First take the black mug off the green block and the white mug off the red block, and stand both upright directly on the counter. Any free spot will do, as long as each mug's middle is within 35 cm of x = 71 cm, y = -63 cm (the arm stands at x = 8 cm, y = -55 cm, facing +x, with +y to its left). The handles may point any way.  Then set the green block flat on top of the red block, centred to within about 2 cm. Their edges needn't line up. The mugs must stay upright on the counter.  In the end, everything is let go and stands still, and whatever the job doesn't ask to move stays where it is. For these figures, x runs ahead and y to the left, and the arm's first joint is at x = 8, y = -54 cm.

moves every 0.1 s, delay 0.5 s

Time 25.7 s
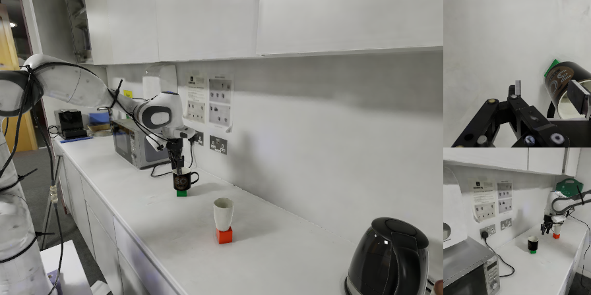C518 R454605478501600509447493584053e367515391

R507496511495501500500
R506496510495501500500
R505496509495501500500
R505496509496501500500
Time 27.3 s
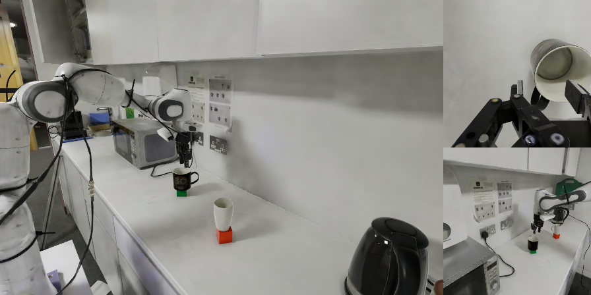C518 R459603491500600501448500585053e377521404

hold
hold
R500511499
R500523498
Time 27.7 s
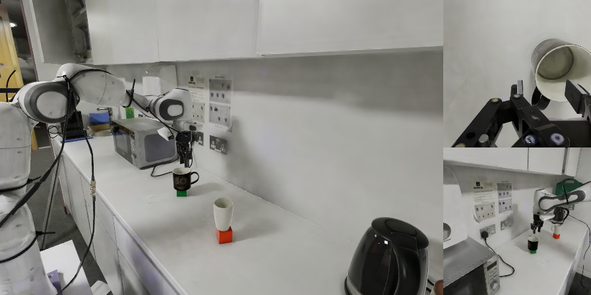C518 R459604491500600500448500585053e377521404

R500537497
R501546498
R501538498
R501532498
R501526499
R501517499502500498460
R501511499502500498460
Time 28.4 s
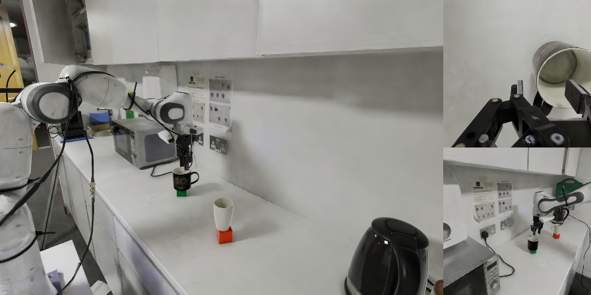C518 R459611491499600499448501585053e378522405

R501506499502500498460
R501503499502500498460
R501503499502500498469
R501503499502500498478
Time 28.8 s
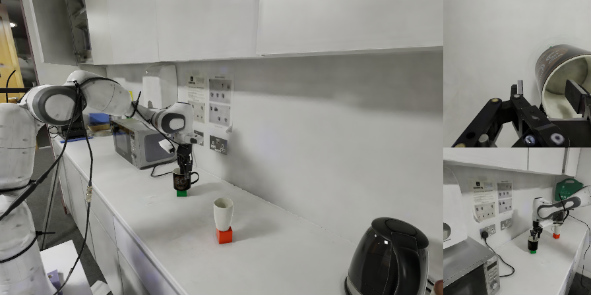C518 R459619491499600498448501585050e380523407

R500502498502500499487
R498501497501500500495
R498501497501500500495
R498501497501500500495
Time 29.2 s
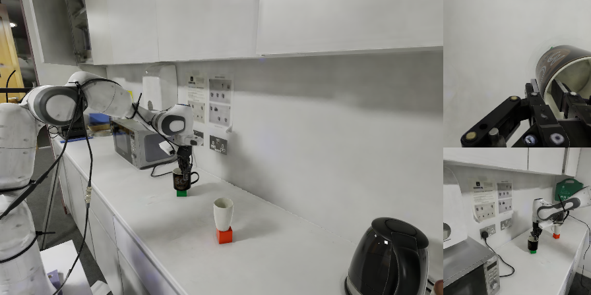C518 R459620491499600499448501585009e380523407

R499501497
R499502498
R499502498
R499502498
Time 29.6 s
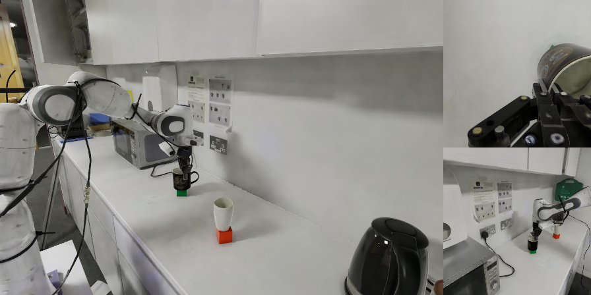C518 R459620491501600500448500585005e379523406

R499493499
R499484499
R499476499
R499467499
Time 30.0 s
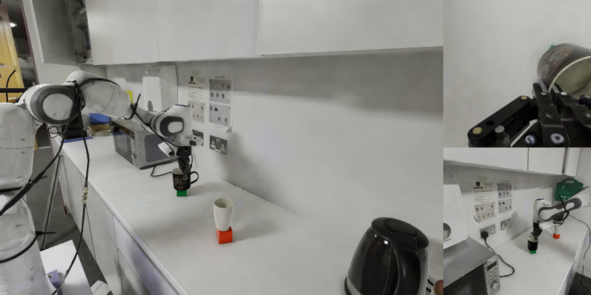C518 R459620491501600500448500585005e379522406

R500470500
R501473503
R501478505
R502481506
R502483506
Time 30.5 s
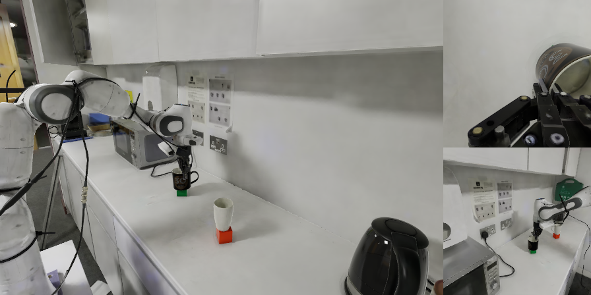C518 R459619490501600500448500585005e378522405

R502485506
R501490505
R500495504
R499500502
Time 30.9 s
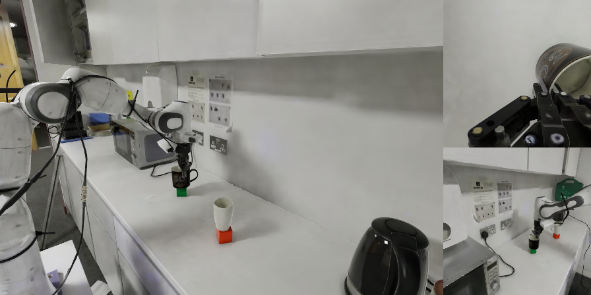C518 R458616489500600500448501586005e378521404

R499502502
R499503502
R499503502
R499503501
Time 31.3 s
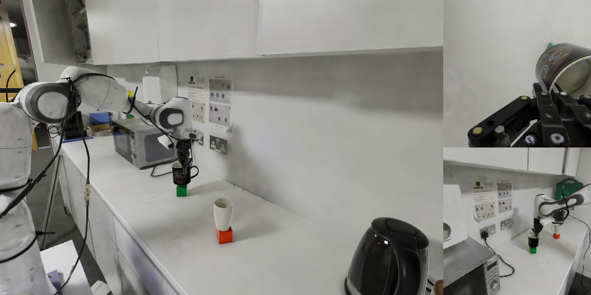C518 R459611490501600500448500585005e378521404

R500502501
hold
hold
hold
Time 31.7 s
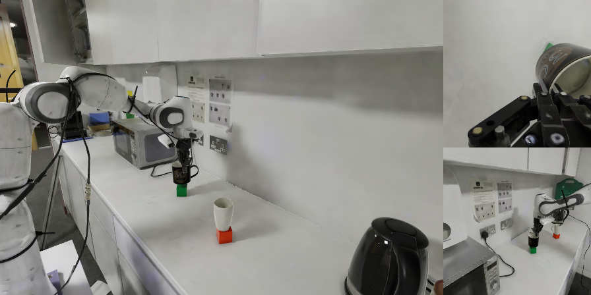C518 R459611490500600500448500585005e378521404

hold
R500500489
R499500478
R496501463
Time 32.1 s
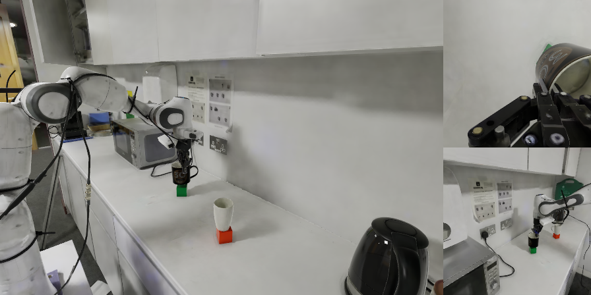C518 R459612490500600500448500585005e377521404

R493501452
R490500445
R490498458
R489499457
R488501456
R488504451
R490503458
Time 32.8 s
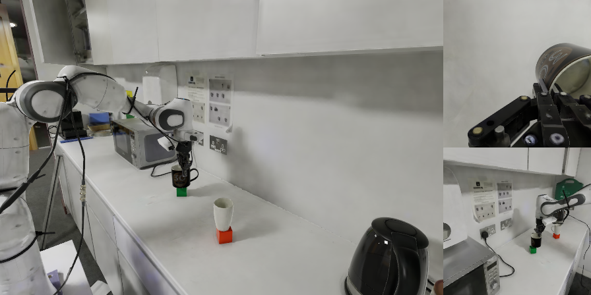C518 R459613479499600498448501585005e375519400

R489504456
R489505454
R489506450
R490505458
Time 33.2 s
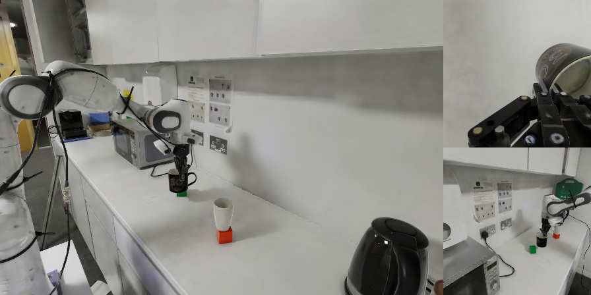C518 R458613469498600498448501585005e371516394

R491505456
R490505455501499497495
R491506449500499497495
R492505457500499497495
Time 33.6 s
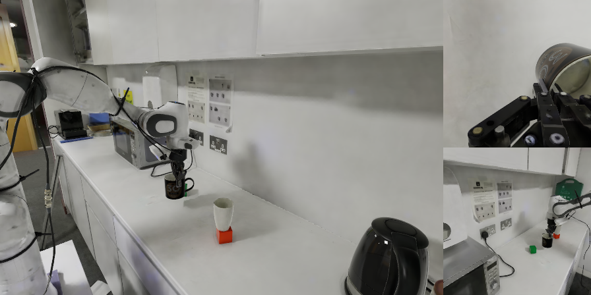C518 R457615457498600499448500586005e367514388

R493509456500499496495
R493512458500499495495
R493514458499499495495
R494512463499499496495
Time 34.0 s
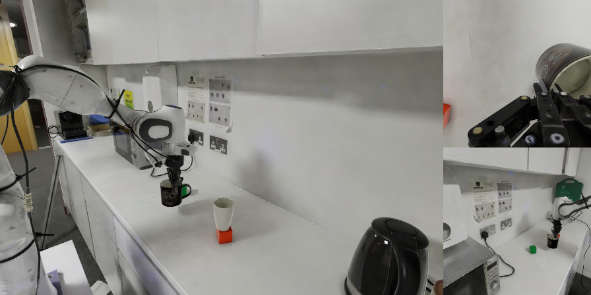C518 R455617444496600500449498586005e362513382

R495514472499499496495
R497515481499499496495
R498516486499498495495
R498515488498498496495
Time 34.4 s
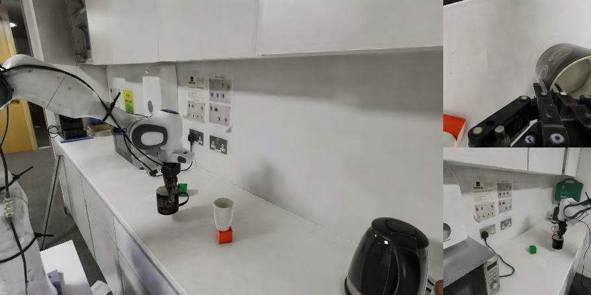C518 R454620435496600501449497586005e359513378

R499513489498498496495
R501508490498499496495
R502508491498499496495
R503509491498499496495
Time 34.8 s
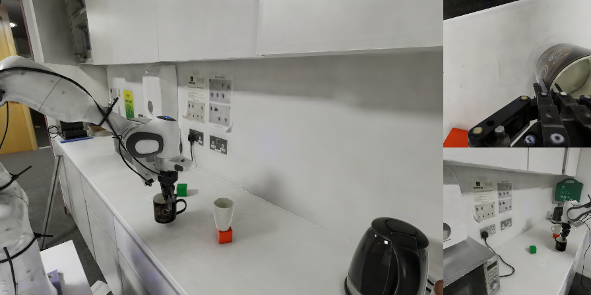C518 R452624430496600501449497586005e357512376

R503511491498499496495
R503512491498499496495
R503509492498499497495
R503506492498499497495
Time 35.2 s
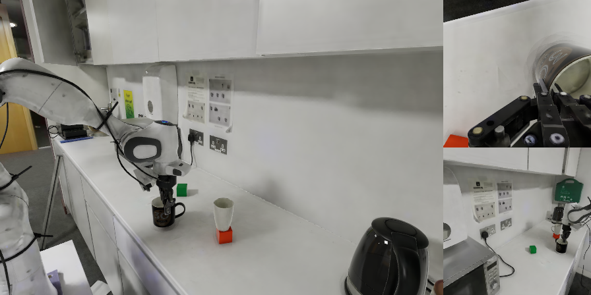C518 R451627429497600501449497586005e357512376

R504504492498499497495
R504502493498498496495
R504502493498498496540
R503502493498498496540
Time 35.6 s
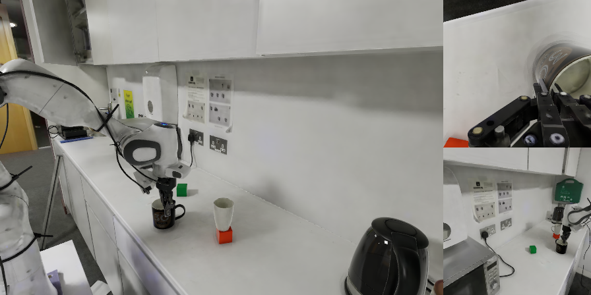C518 R451630429497600501449497586005e358512377

R501502494499499497540
R498503495499500499534
R496502496499500500525
R496501498500500500516
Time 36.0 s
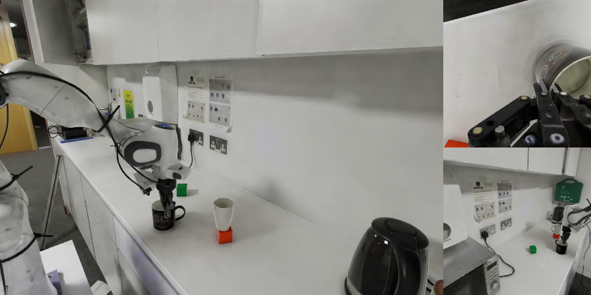C518 R452630429498600501449498586007e358512377

R497500500500500500508
hold
hold
hold
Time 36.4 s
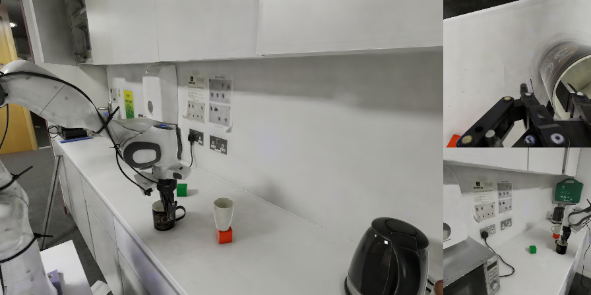C518 R453630427500600500448500585042e358512377

hold
hold
hold
hold
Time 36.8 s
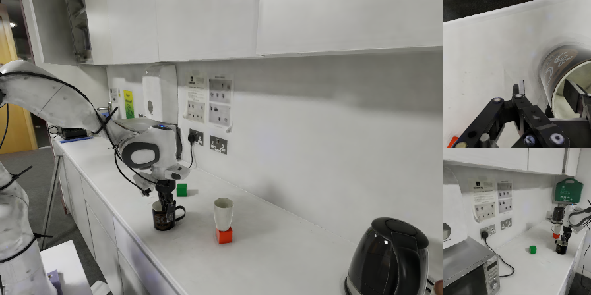C518 R452630427500600500448500585050e357512376

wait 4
R501490500
R501480500
R506461499
R509444497
R521446493499498501500
R531455490499496501500
R539468487499494501500
R544477486498493502500
R547482487498493503500
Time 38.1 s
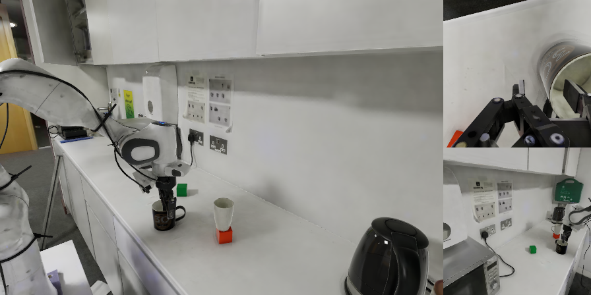C518 R454624427501600501448500586050e356512375

R549484488498493503500
R537490493498494503500
R537490495499494504500
R538489495499494504500
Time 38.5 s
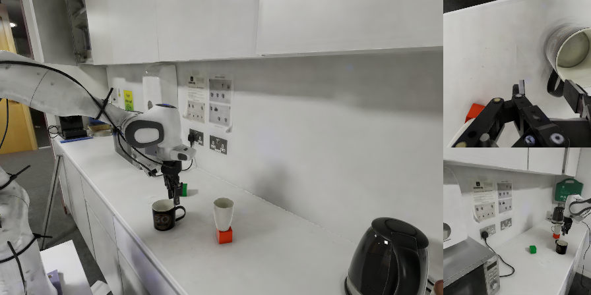C518 R462610424503600502446500584050e356512375

R544486494500494504500
R535490497501495504500
R537492497501495504500
R540494497501494504500
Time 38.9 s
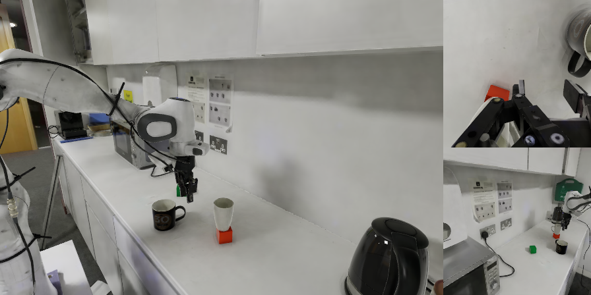C518 R474606420503600500443502582050e363513378

R546493496501493504500
R536495498501495504500
R536496499501495504500
R534497500501495503500
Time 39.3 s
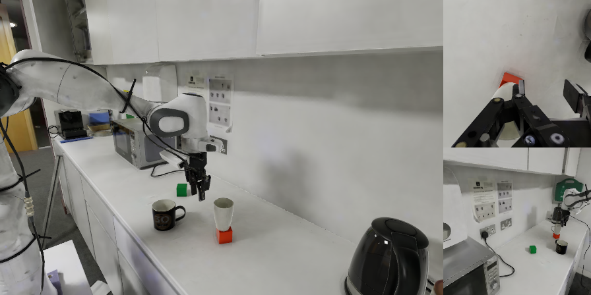C518 R484602417503600499440503580050e370514382

R534496500501495503500
R531496500501495503500
R527497501501495503500
R523498503502495503500
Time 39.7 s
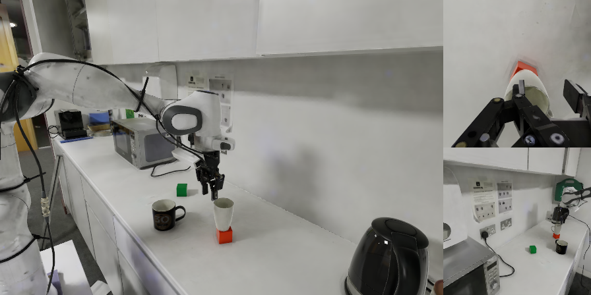C518 R496600414503600499437503577050e378517386

R519499504502496503500
R516499504502496503500
R514499504502497503500
R513499504502497503500
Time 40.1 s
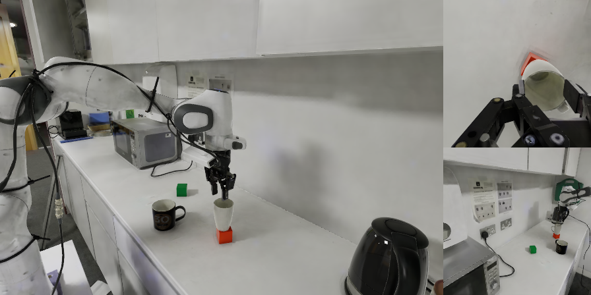C518 R503599412503600498435503576050e384519388

R513499504502497503500
R511500504502497503500
R508501505502497503500
R505501506501497503500
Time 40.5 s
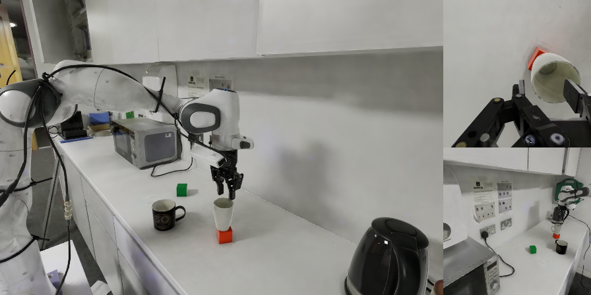C518 R507598412502600498434503575050e388521390

R503501506501497502500
R502501506502497502500
R502501506502497502500
R502501505501498502500
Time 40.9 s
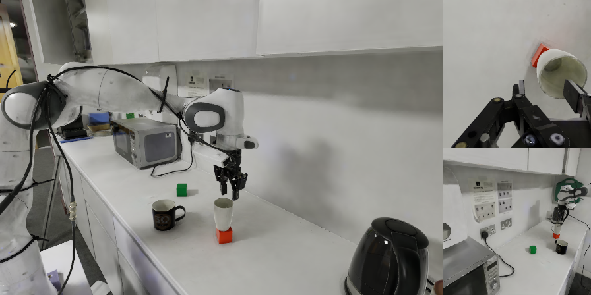C518 R510598411502600499433503574050e390522390

R502501504
R501500503
R500500502
hold
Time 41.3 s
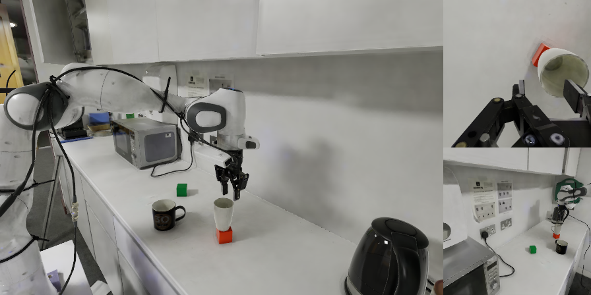C518 R510598411501600499432501573050e391523391

hold
hold
hold
R498511500
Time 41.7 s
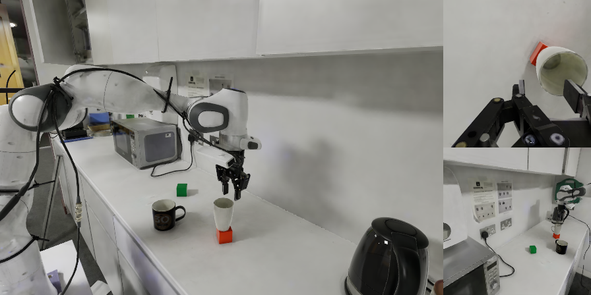C518 R511598412500600499431500573050e392524392

R497523500
R497538500
R498547500
R499539500
R499533501
R500527501
